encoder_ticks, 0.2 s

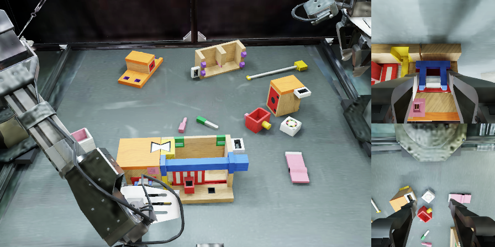R joints 0 -40 38 1 90 2, -4 -313 208, 0 0 -100, -100 1 0, 49. L joints -43 41 -12 29 95 38, -187 110 44, 71 2 -70, -2 100 0, 34. Camera -562 8 586, 72 3 -70, 1 -100 -3
2047,1597,2482,2054,3069,2066,49,1554,2520,1913,2383,3132,2479,34

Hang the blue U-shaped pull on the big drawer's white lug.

2047,1597,2482,2054,3069,2066,50,1554,2530,1919,2383,3120,2467,0
